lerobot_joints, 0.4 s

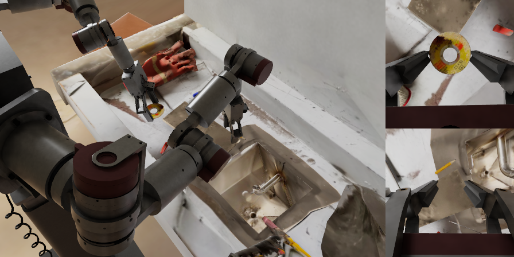R joints 163 -94 -73 -36 -12 100 30, 524 -197 53, 11 5 -99, -33 -94 -8, 54. L joints 4 84 12 -91 -68 64 -63, 376 52 42, 22 -21 -95, -70 -71 -1, 76. Camera -30 -725 957, 39 52 -76, 80 -60 0
{"right_j1.pos": 163.0, "right_j2.pos": -93.8, "right_j3.pos": -73.0, "right_j4.pos": -35.6, "right_j5.pos": -12.2, "right_j6.pos": 99.6, "right_j7.pos": 30.3, "right_grip.pos": 65, "left_j1.pos": 4.0, "left_j2.pos": 83.6, "left_j3.pos": 12.4, "left_j4.pos": -90.5, "left_j5.pos": -68.5, "left_j6.pos": 64.3, "left_j7.pos": -62.7, "left_grip.pos": 92}

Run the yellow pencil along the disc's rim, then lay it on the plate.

{"right_j1.pos": 165.3, "right_j2.pos": -90.3, "right_j3.pos": -67.2, "right_j4.pos": -28.7, "right_j5.pos": -12.0, "right_j6.pos": 96.3, "right_j7.pos": 42.5, "right_grip.pos": 59, "left_j1.pos": 3.6, "left_j2.pos": 86.5, "left_j3.pos": 12.5, "left_j4.pos": -83.5, "left_j5.pos": -71.0, "left_j6.pos": 62.6, "left_j7.pos": -58.3, "left_grip.pos": 83}
